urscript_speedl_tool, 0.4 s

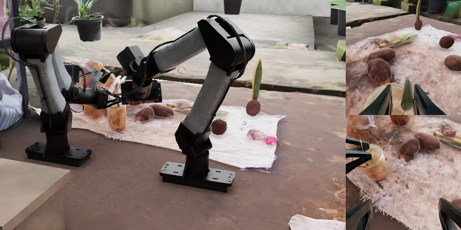R -102 376 1184, -10 59 80, 99 -2 14, 79. L -196 405 1284, 86 21 47, 48 -2 -87, 26. Camera 524, 0 34 94, 100 -1 0

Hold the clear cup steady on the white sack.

speedl(in_tool([0.000, 0.000, 0.000, 0.00, 0.00, 0.00]), a=5) # right
rq_move(52) # right
speedl(in_tool([0.010, 0.001, -0.026, 0.00, -0.11, -0.03]), a=5) # left
rq_move(187) # left
